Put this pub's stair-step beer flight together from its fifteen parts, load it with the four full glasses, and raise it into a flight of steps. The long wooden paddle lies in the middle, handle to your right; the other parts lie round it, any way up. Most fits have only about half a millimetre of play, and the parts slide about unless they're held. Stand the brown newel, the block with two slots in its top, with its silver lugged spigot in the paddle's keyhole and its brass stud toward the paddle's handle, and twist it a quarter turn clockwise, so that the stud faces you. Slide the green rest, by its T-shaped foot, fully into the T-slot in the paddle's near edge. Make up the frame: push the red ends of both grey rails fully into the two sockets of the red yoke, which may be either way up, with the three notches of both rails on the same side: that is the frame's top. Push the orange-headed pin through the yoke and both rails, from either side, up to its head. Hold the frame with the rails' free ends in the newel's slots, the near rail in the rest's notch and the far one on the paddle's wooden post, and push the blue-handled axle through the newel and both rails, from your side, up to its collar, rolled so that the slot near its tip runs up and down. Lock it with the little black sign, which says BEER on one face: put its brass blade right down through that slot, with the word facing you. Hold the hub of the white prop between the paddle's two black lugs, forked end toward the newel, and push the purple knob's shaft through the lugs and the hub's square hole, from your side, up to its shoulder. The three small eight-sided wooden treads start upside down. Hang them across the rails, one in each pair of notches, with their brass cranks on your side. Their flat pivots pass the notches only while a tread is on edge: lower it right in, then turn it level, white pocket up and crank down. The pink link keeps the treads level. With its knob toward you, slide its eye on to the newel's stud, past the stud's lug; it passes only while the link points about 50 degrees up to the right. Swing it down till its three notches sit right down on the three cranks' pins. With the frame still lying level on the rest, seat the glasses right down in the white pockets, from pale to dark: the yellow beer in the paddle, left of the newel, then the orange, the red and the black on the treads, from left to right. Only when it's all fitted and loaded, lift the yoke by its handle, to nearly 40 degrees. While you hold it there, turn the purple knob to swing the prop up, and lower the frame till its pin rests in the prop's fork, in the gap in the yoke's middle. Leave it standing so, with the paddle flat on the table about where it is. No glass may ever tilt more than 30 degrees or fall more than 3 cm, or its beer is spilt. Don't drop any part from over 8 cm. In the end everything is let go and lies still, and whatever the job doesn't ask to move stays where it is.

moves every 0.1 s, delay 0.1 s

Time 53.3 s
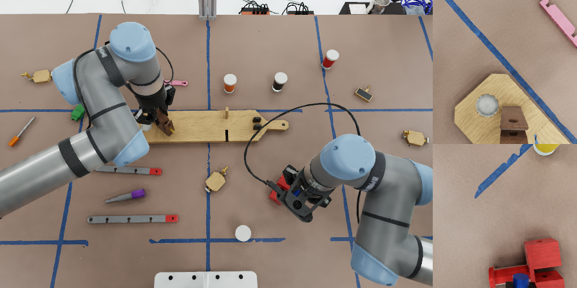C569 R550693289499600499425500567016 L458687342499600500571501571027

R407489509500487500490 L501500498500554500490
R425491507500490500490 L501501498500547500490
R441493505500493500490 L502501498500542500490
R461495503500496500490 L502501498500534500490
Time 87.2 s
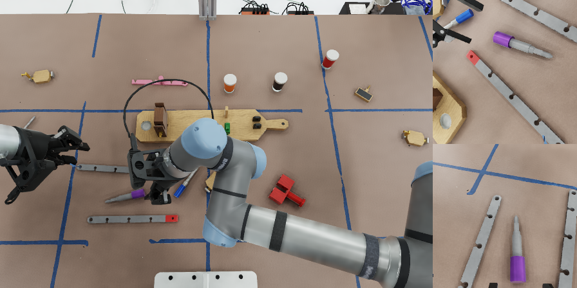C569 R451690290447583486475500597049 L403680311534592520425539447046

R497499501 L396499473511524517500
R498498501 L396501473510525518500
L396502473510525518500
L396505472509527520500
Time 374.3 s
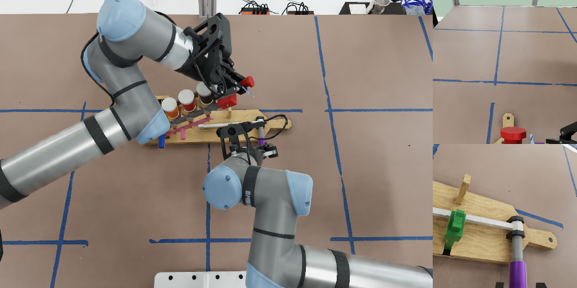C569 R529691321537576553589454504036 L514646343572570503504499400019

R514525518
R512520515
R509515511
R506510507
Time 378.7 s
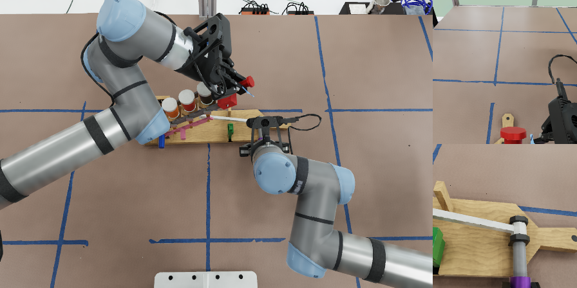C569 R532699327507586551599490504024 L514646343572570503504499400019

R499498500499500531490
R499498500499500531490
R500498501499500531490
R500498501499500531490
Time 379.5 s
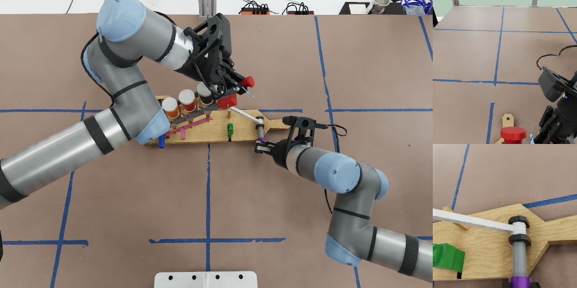C569 R531699327463579549591540503024 L514646343572570503504499400019

R501498501499500520490
R501499501500500514490
R501499501500500508490
R501499501500500504490
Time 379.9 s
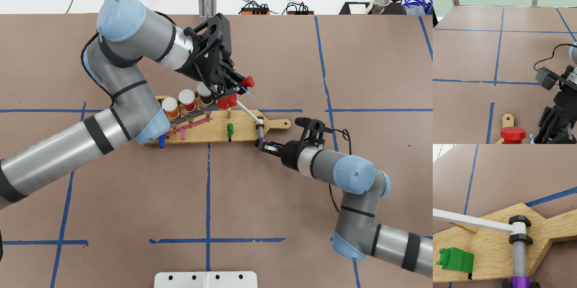C569 R531699326450572548583556503024 L514646343572570503504499400019

R501499502
R501499502
R501500502
R501500502
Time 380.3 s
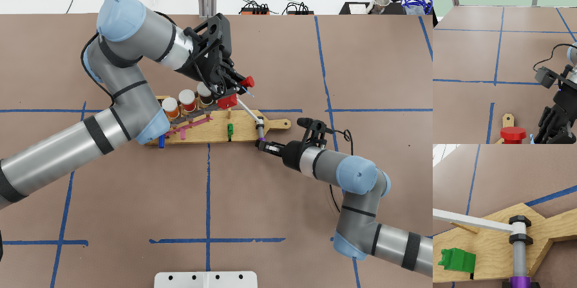C569 R531698326448570548581558503024 L514646343572570503504499400019

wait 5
L500501500
R501501500501499500490 L501503500500500501490
L502504500
R501501500502499500490 L503505500500500503490
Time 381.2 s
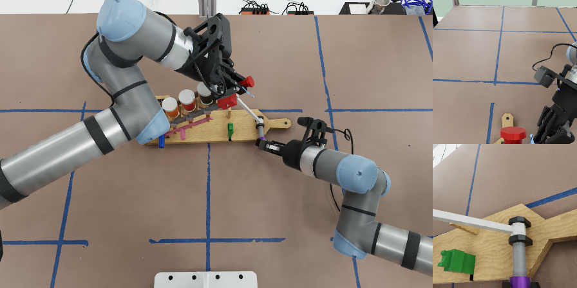C569 R531698327448570549581558503023 L514646343571570503504499400019

L504505500
L505505500500500503490
L504504500
L503502500
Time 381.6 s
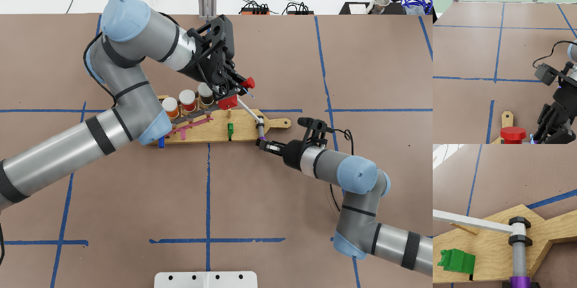C569 R532699327448570549581558504023 L515648343570571503505499400019

L502501500
hold
hold
hold
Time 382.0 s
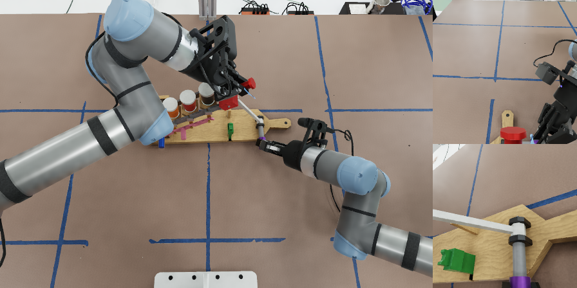C569 R532699327448569549581558504023 L516648343569572503505499400019

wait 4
L500501500
L501502500
L501502500500500501490
L502503500
L502503500
L502504500500500502490
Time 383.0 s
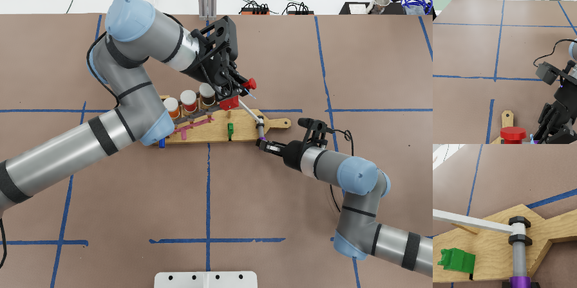C569 R532699327448569549581558504024 L516649343569573503504499400019

L502504500
L502504500500500503490
L502503500
L502503500
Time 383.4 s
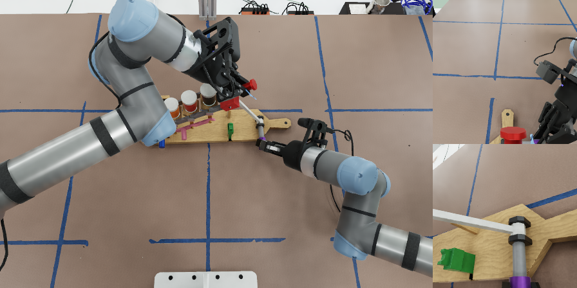C569 R532699327448570549581558504024 L516649343568573503504500400019

L502503500
L502503500500500502490
L502503500
L502504500
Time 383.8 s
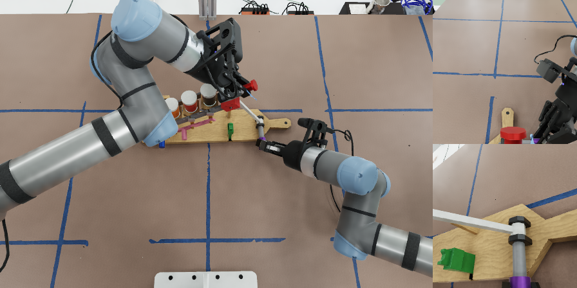C569 R532699327448570549581558504024 L517650343567574503504500400019

L502503500
L502503500500500502490
L502504500
L502504501
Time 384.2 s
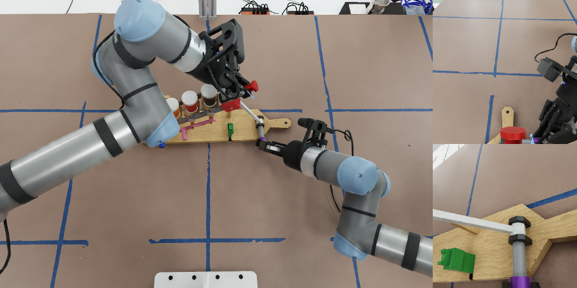C569 R532699327448570549581558504024 L517651343566575503504500400019

L502504501500500502490
L502504501
L502503500
L502503500500500502490
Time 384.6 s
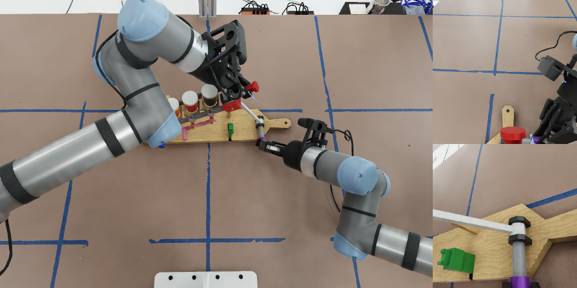C569 R532699327448570549581558504023 L518652344565576503504500400019

L502503500
L502504500
L502504500500500502490
L502504500
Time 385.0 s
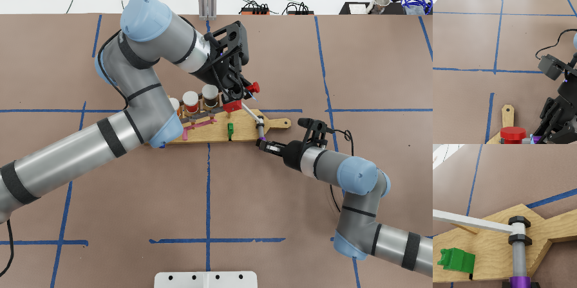C569 R532699327448570549581558504023 L518652344564577503504500400019

L501503500
L501503500500500502490
L501503500
L501503500
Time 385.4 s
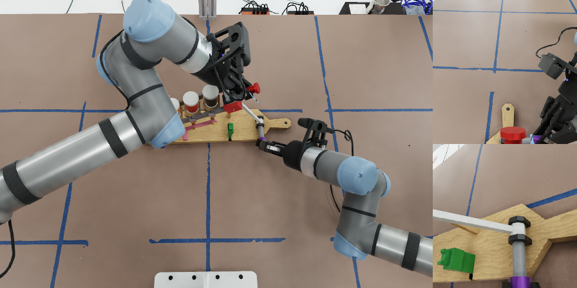C569 R532699327448570549581558504023 L519653344563578503504500400019

L501503500500500502490
L502503500
L501502500
L501502500
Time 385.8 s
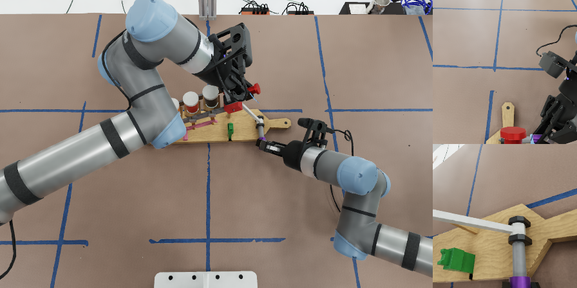C569 R532699327448570549581558504023 L519654344562578503504500400019

L501502500
hold
hold
hold
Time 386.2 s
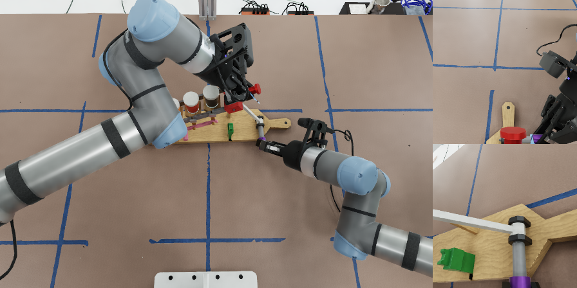C569 R532699327448570549581558504023 L519654344561579503504500400019

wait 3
L500501500499500501522
L500501500499500501522
R500500501 L500501500499500501522
L499501500500500501522
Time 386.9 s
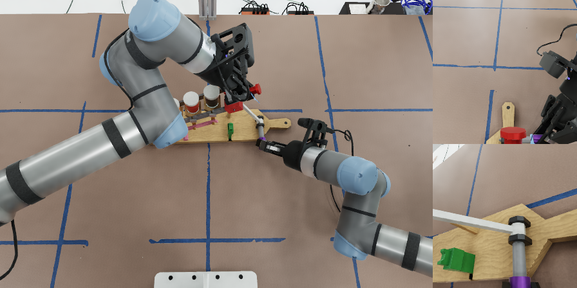C569 R532699327448570549581558504023 L520654344561579502504500400021

L499500500500500500517
hold
hold
hold
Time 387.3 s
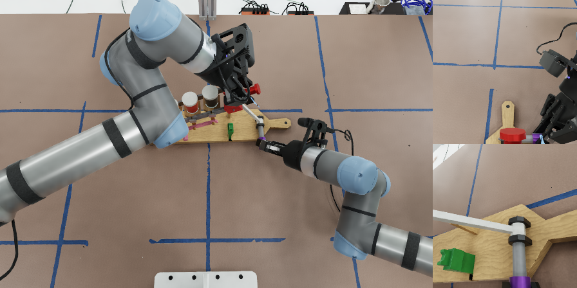C569 R532699327448570549581558504023 L519655344561579502504500400040

hold
hold
hold
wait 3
R500500500500500500514 L497497500
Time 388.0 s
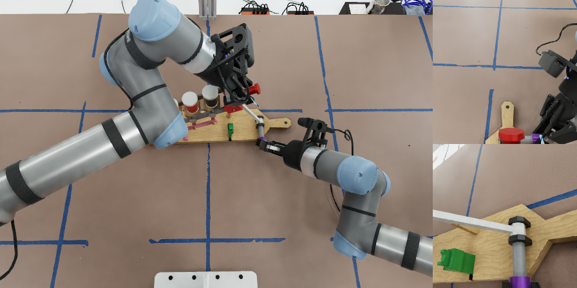C569 R532699327448570549581558504023 L519654343561579502504500400040

R500500500500500500512 L495494500
R500499499500500500512 L490487500
R501498499500500500512 L485481500
R505493495500500500506 L480478499
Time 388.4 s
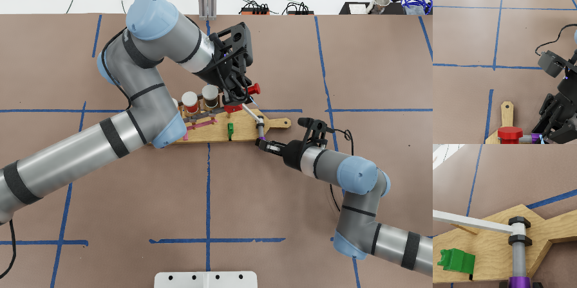C569 R532699327448570549581558504032 L518653343561579502504500400040

R508488492 L476477498500500501500
R513484488 L465480495501500503500
R516481485500500499500 L455483492502499505500
R525478484499499494500 L437486487503499508500
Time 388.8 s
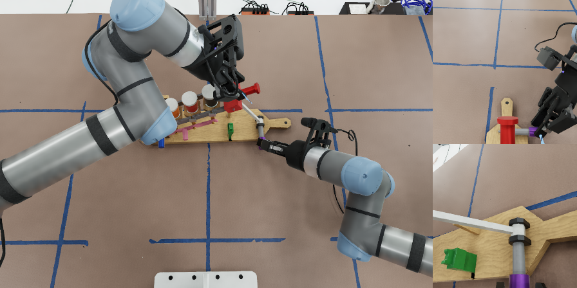C569 R533696326448569549581558504035 L513648343560580502504500400040

R533475484498497490500 L422488483503499511500
R549469482495495482500 L409488479504499514500
R563463482492493476500 L400488477504499516500
R577457479488492470500 L395488475503499518500
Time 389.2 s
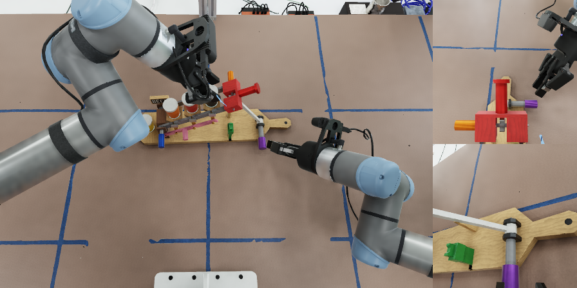C569 R541690322452574547585552505035 L495645339554584505505503400040

R587452477485491466500 L393488474503499519500
R594448475480492466500 L392488474502499519500
R598446473477493467500 L391488473502499519500
R599445472474495471500 L391488473501500519500
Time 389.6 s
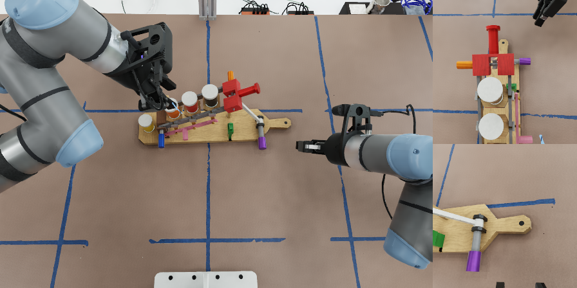C569 R561680318472589536596528507035 L470642333540591507505506400040

R599444472472497475500 L390488473500500519500
R592447473474499481500 L391487473499500518500
R585450475476501485500 L391487473498500518500
R568459479481502490500 L391487473497500517500
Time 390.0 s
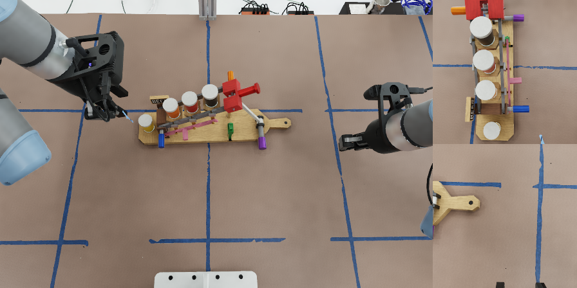C569 R584667313493599515600506507035 L444639326526596508505507400040

R553468483486502494500 L391487472496499517500
R534479489491501497500 L391487472495499516500
R521487493495501498500 L391487472495499515500
R511493496 L399488474495500513500
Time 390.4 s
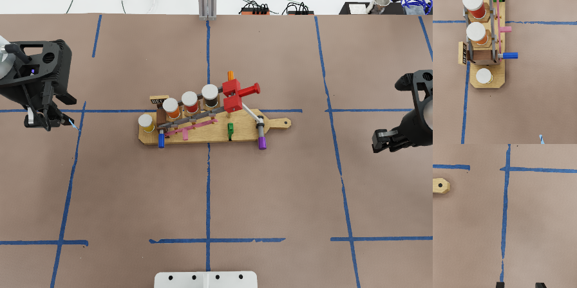C569 R598659309499600502600500505035 L418636320512599505504504400040

R505497497 L406489476495500511500
R502498498 L425491480496500508500
L441493484497500505500
L462495489498500503500
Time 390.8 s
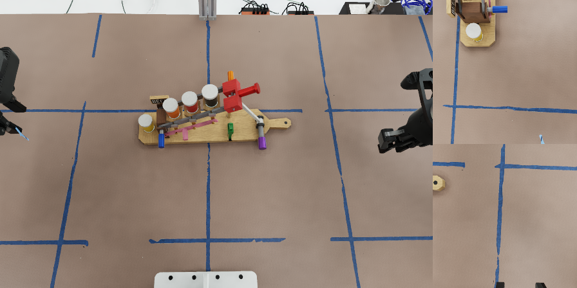C569 R600658308500600500600500505035 L393633313502600501504501400040

L477497493
L488498496
L494499498
L497500499
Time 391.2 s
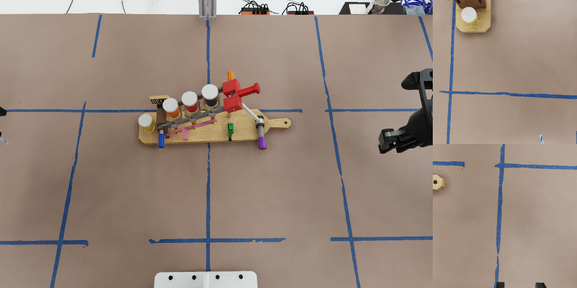C569 R600657308500600500600500505035 L388633312500600500505500400040

hold
hold
hold
hold
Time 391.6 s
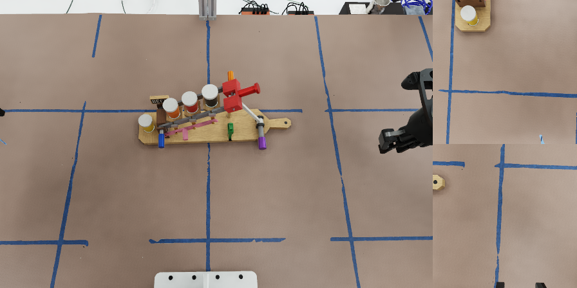C569 R600657308500600500600500505035 L387633311500600500504500400040

hold
hold
hold
hold
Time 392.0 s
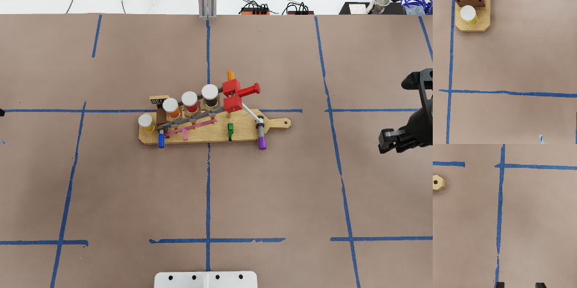C569 R600657308500600500600500505035 L387633311500600500504500400040

hold
hold
hold
hold
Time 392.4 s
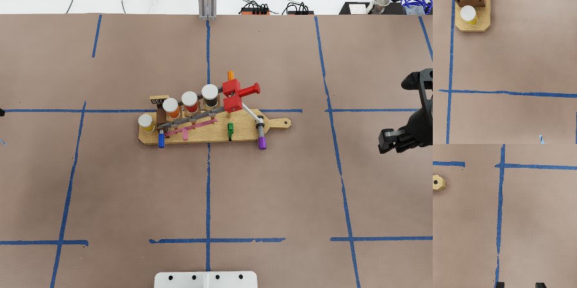C569 R600657308500600500600500505035 L387633311500600500504500400040

hold
hold
hold
hold
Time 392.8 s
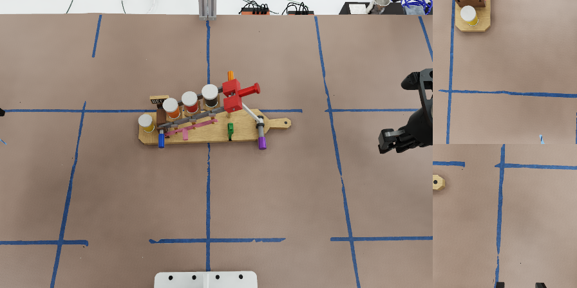C569 R600657308500600500600500505035 L387633311500600500504500400040

done
